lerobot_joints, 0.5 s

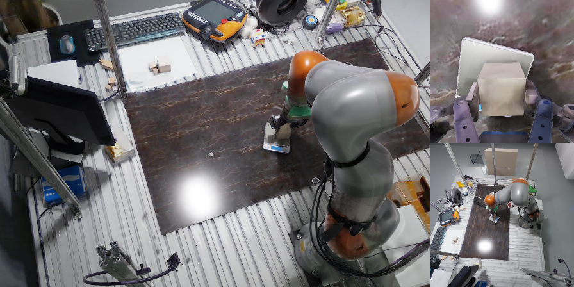R joints 13 31 -23 -106 16 46 -3, 473 -41 60, 0 0 -100, -23 -97 0, 51. Camera -88 536 1349, 40 -20 -89, -32 -94 7
{"j1.pos": 13.1, "j2.pos": 31.3, "j3.pos": -22.6, "j4.pos": -106.5, "j5.pos": 15.5, "j6.pos": 45.5, "j7.pos": -2.8, "grip.pos": 64}

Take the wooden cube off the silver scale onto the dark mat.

{"j1.pos": 14.1, "j2.pos": 28.4, "j3.pos": -23.6, "j4.pos": -105.8, "j5.pos": 14.1, "j6.pos": 48.7, "j7.pos": -1.7, "grip.pos": 13}
